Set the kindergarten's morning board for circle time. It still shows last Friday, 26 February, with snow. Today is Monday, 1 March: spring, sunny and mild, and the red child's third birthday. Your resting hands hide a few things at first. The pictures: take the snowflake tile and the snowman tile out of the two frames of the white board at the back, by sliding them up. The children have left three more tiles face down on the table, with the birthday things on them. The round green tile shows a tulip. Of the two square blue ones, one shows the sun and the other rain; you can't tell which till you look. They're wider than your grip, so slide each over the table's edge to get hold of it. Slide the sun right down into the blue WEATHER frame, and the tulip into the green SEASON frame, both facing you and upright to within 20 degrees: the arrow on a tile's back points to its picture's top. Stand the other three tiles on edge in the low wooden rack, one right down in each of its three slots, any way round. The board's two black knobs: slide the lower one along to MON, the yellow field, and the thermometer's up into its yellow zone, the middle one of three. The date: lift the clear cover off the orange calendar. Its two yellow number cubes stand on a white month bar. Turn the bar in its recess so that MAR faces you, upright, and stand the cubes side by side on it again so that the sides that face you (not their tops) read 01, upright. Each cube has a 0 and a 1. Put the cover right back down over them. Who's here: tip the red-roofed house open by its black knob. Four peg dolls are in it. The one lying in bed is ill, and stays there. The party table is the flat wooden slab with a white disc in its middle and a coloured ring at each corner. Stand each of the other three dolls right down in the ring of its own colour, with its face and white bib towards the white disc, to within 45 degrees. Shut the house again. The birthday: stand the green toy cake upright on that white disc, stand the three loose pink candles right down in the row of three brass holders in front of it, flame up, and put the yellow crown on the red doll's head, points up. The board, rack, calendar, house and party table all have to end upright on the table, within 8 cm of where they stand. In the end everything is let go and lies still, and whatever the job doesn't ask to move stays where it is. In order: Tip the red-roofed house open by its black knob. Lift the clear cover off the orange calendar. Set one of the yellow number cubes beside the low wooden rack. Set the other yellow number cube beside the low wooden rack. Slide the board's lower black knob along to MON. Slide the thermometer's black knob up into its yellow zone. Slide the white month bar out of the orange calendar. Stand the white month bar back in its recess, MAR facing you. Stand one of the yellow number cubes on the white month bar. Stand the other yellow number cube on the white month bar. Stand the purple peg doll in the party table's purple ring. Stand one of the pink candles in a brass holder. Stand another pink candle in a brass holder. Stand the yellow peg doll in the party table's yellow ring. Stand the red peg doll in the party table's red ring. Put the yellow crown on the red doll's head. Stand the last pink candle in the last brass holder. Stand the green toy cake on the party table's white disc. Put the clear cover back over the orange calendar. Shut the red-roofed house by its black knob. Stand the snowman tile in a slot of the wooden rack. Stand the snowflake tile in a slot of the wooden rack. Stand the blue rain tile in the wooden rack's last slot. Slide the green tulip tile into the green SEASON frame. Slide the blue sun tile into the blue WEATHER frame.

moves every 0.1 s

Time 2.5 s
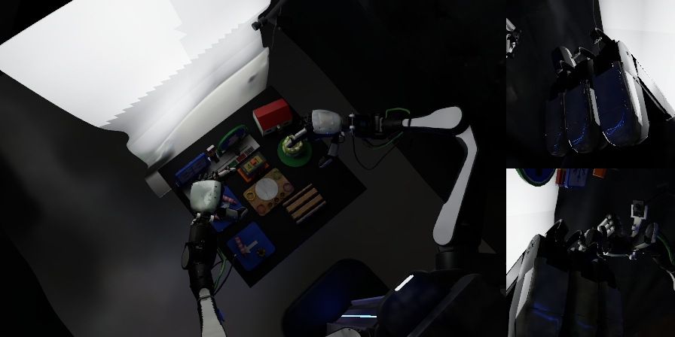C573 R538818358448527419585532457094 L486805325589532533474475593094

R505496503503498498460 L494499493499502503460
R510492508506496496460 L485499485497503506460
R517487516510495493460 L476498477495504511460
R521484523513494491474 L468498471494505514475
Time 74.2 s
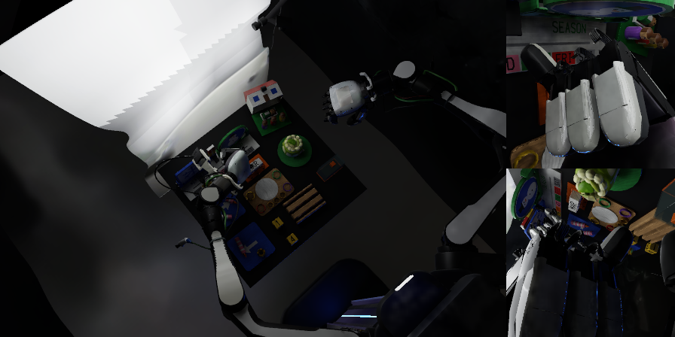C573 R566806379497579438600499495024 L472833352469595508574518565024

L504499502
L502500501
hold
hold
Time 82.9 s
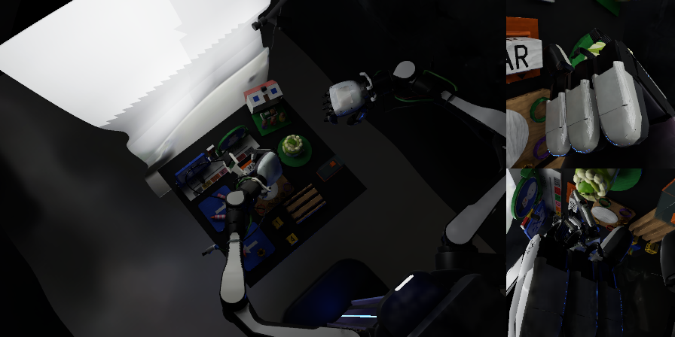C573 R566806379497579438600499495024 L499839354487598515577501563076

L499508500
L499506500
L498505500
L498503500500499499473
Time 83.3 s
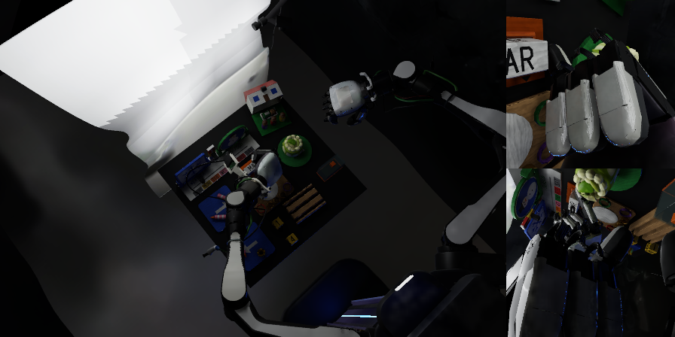C573 R566806379497579438600499495024 L499840354487598515577501563073

L498502499500499499473
L499502499500499500482
L499502499499500500491
L499502498499500500491
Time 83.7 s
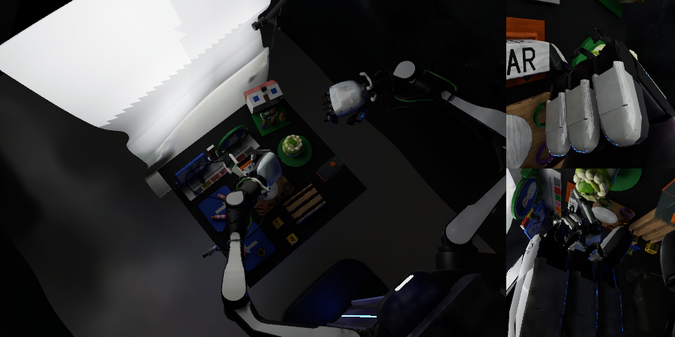C573 R566806379497579438600499495024 L499840354488598515577500564063

L499502499500500500491
L499502499
L499502498
L499502499
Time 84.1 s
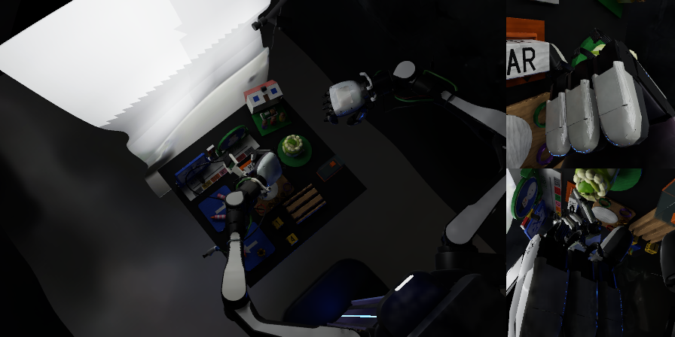C573 R566806379497579438600499495024 L499840354488598515577500564063

hold
hold
hold
hold
L497497499
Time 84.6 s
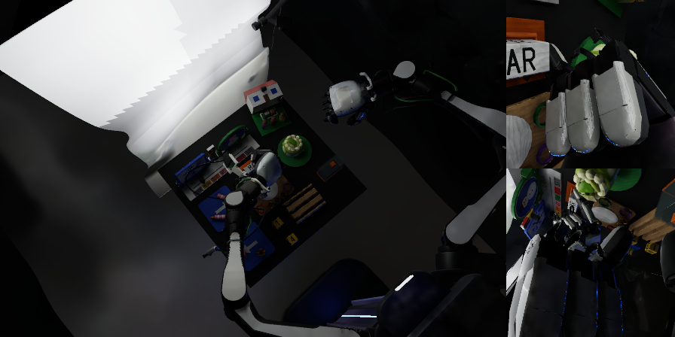C573 R566806379497579438600499495024 L499840354488598515577500563063

L494492499500499501490
L499486493
L505480489
L511483481501499500490
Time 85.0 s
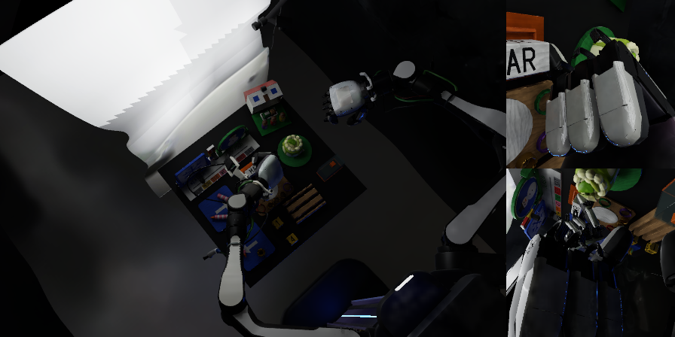C573 R566806379497579438600499495024 L500839350487598513576501565063

L516488474
L517492472
L516496472
L513495477501499500490
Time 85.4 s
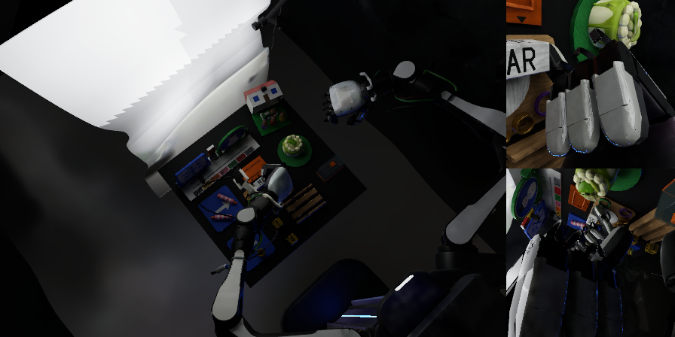C573 R566806379497579438600499495024 L507838340487598513576501565063

L511495481
L509495485
L506495490
L505497494
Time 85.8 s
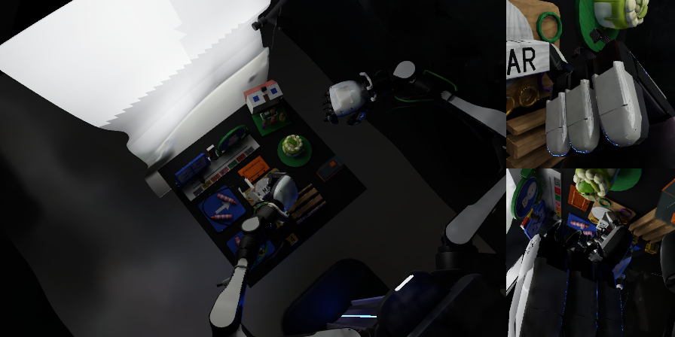C573 R566806379497579438600499495024 L511838334487598513576501566063

L504499498
L505500499
L506500500
L507500501
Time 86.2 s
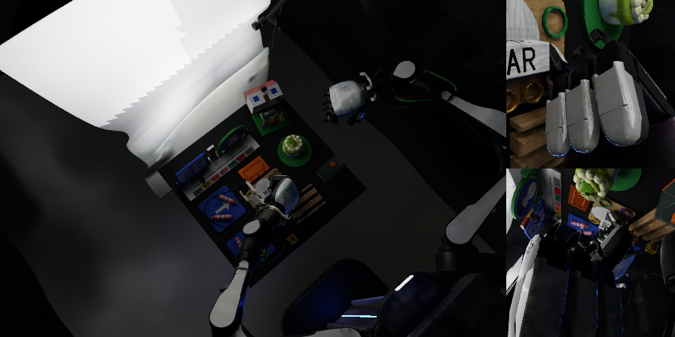C573 R566806379497579438600499495024 L511839333486598514575501566063

L505499501
L502500501
L502502501
L502502501
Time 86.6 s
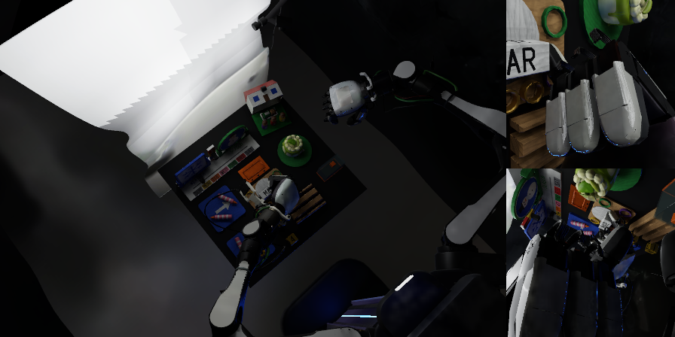C573 R566806379497579438600499495024 L511839333486598515575501566063

L503501501
L503501501
L503501501
L503501501
L503501501
L503501501
L503501501
L503501501500500499514
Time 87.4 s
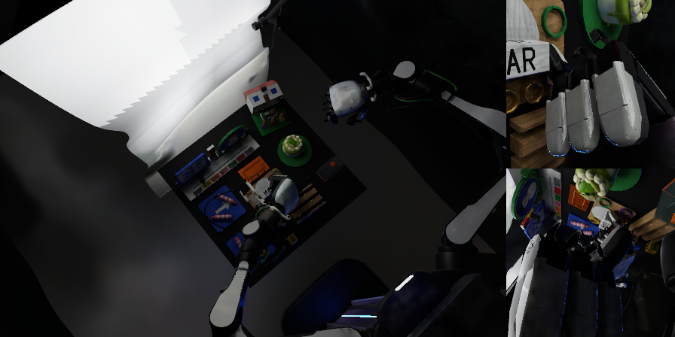C573 R566806379497579438600499495024 L511840333486598515575500566063

L503501501500500499514
L503501500500500500509
L502500501500500500507
L502500500500500499505
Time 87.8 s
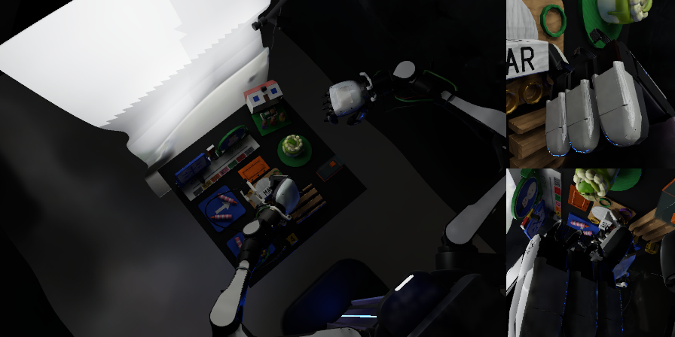C573 R566806379497579438600499495024 L512840333486598515576500565068

hold
hold
hold
L498494500
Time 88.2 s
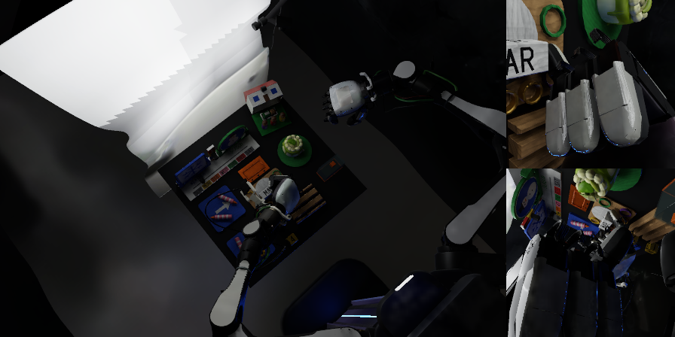C573 R566806379497579438600499495024 L512840333487598515575500566068

L496488500500499501500
L495481501500499500500
L497475503499501498500
L496479507497502496511
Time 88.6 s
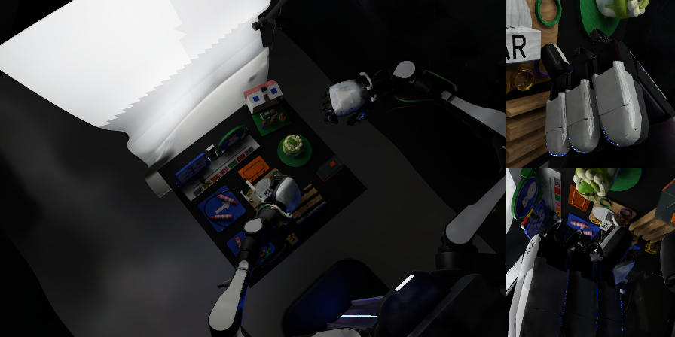C573 R566806379497579438600499495024 L513837331494600507575500566069

L495486510495502495511
L493491510492502493509
L492491510490502491506
L493491511489502490505
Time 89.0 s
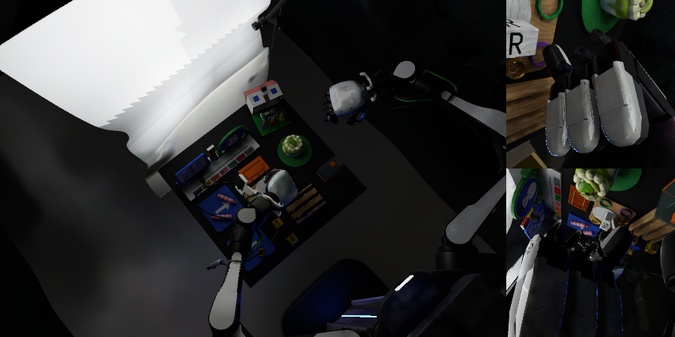C573 R566806379497579438600499495024 L512835332509599489575500566075

L493492511489502490500
L493493511489502489500
L493494510488502489500
L493495510488502489500
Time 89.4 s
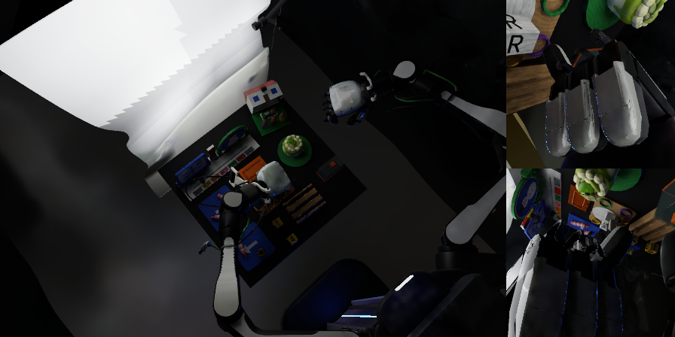C573 R566806379497579438600499495024 L511834333526592469576501565076

L495495510488502489500
L496495509491501491500
L497496509494501494500
L498496506498501497500
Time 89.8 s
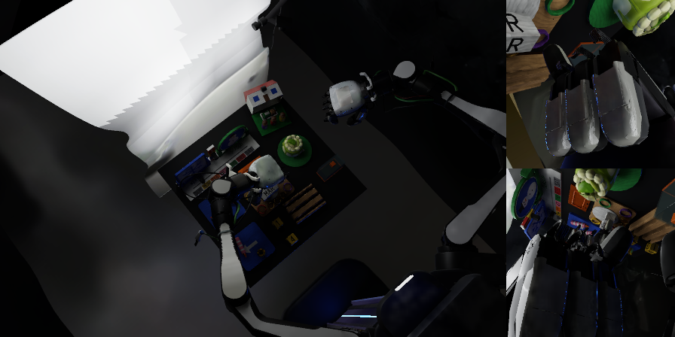C573 R566806379497579438600499495024 L510834334536582457576501565076

L498497506
L498496504
L497496504
L497496503
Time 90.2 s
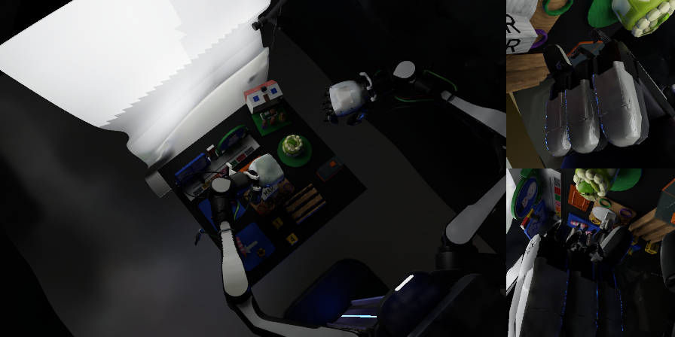C573 R566806379497579438600499495024 L510834334537582456576500565076

L497496503
L497497502
L498498501
hold
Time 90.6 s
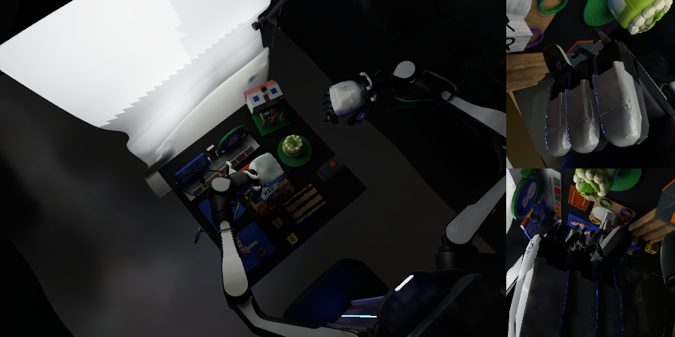C573 R566806379497579438600499495024 L510833335537583457576500564076

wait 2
L499506500
L499510499
L499510499
L501510499
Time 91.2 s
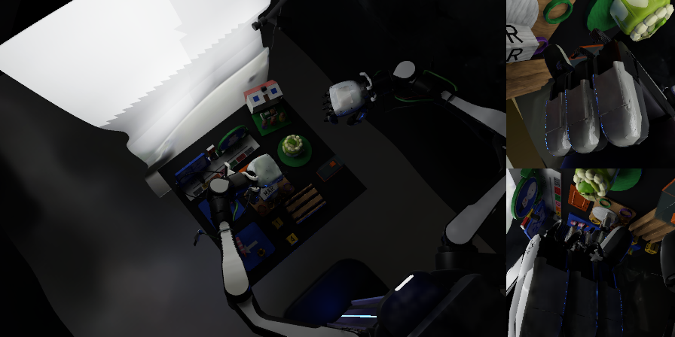C573 R566806379497579438600499495024 L509835335536583458576500565076

L501509500
L500509500
L500510499
L501508500
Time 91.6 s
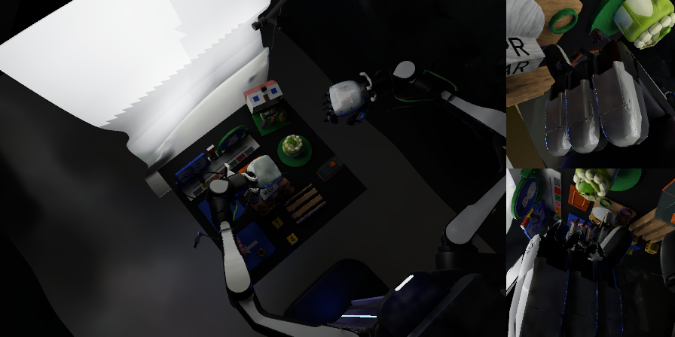C573 R566806379497579438600499495024 L508838335536583458576500565076

L502506500
L502505500
L501504500499500501473
L501503499499500501473
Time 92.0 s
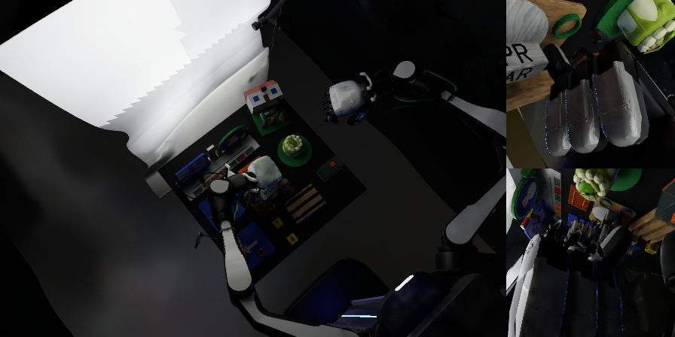C573 R566806379497579438600499495024 L509839335536583457576500564067

L501501500500500500482
L501501500500500500491
L500501500500500500491
L500501500500500500491
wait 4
L499496500500499500490
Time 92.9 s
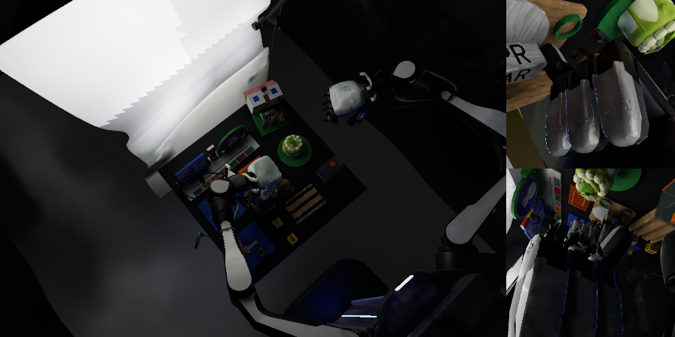C573 R566806379497579438600499495024 L509840335536583457576500565063

L496491499
L494485502503499503490
L494481504506500505490
L493486506511500509490
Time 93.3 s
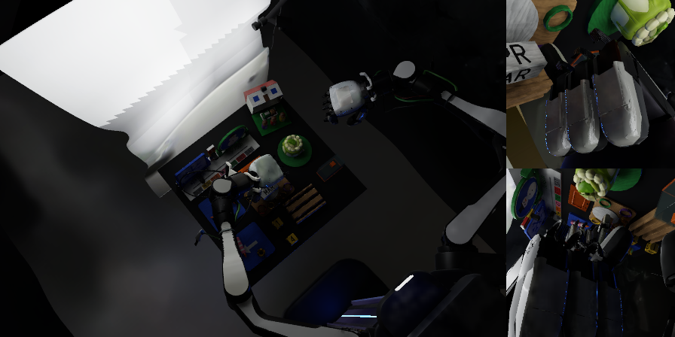C573 R566806379497579438600499495024 L509836336531587462577501564063

L492493506515500512490
L493496506515500513490
L493497505514499513490
L493497506515499513490
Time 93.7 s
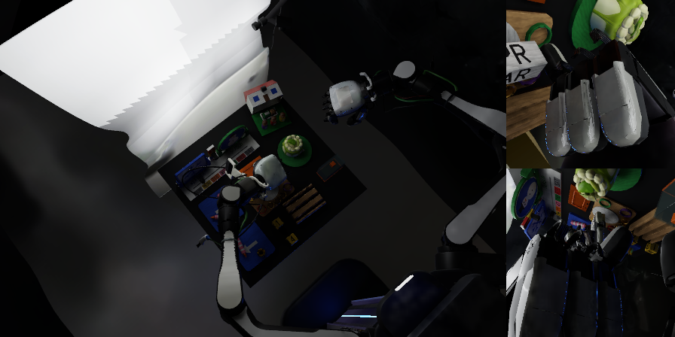C573 R566806379497579438600499495024 L506834341513598483577501563063

L492497506515500513490
L492498505514500512490
L492498505514499512490
L493499505514499513490
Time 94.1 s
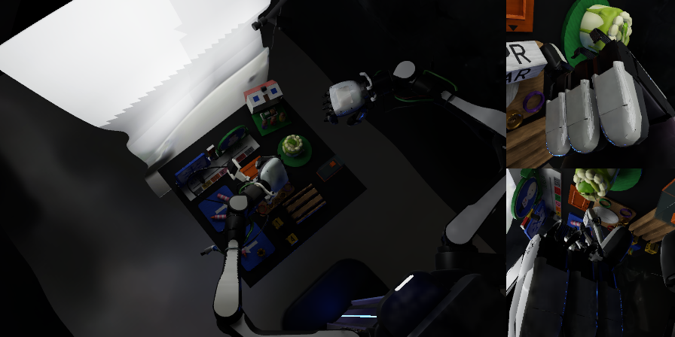C573 R566806379497579438600499495024 L504834345494600506578501563063

L494500505514499513490
L498501506513500511490
L501502506512501510490
L500502506512500509490
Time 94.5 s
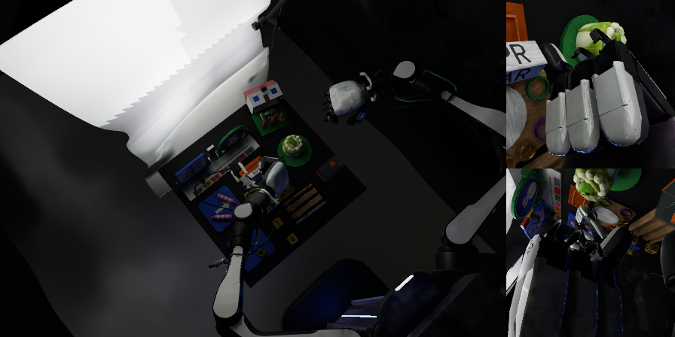C573 R566806379497579438600499495024 L502833348476593527578502562063

L498502505511499508490
L497503505510500508490
L497502507511500509490
L496502507512500509490
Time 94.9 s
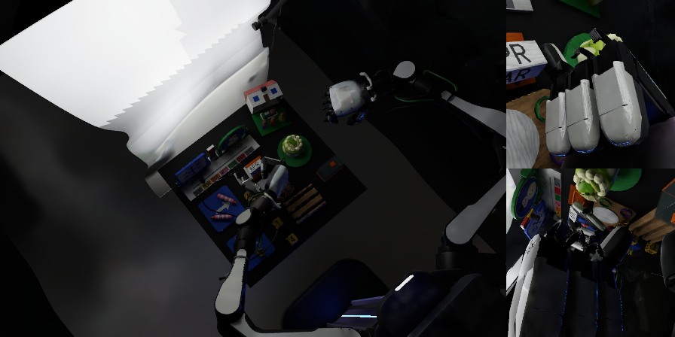C573 R566806379497579438600499495024 L500833351462582544578503562063

L497503506510499507490
L498503504507499504490
L499504505506500504490
L497504506508500505490
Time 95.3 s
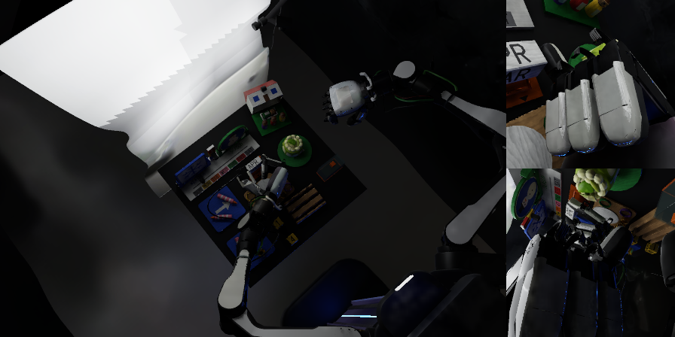C573 R566806379497579438600499495024 L499833353455572552578503563063

L497504505506500504490
L499505502
L500504501
hold
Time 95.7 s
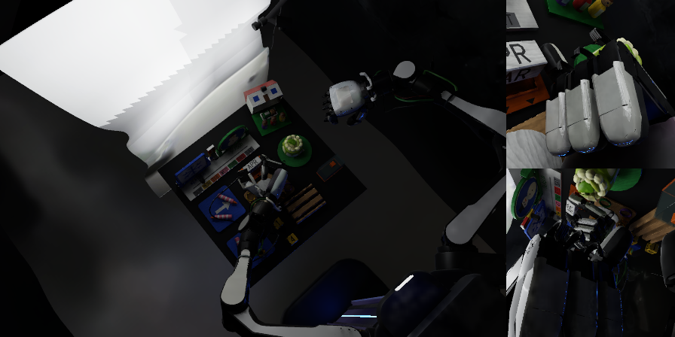C573 R566806379497579438600499495024 L499836354453569555578503563063

L499499501
L499498501
L499498501
L498498501
L498498501
L498499501
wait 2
